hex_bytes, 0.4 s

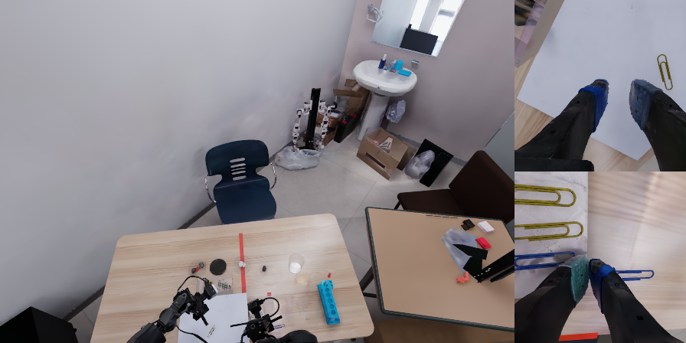R 2 1257 261, 19 94 29, 90 -28 32, 0. L -259 1185 300, 17 98 12, 61 -1 -79, 16. Camera 1281, -2 74 67, 100 3 0

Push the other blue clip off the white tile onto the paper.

7F57877F27F77FF804FFF800800800800800800D22
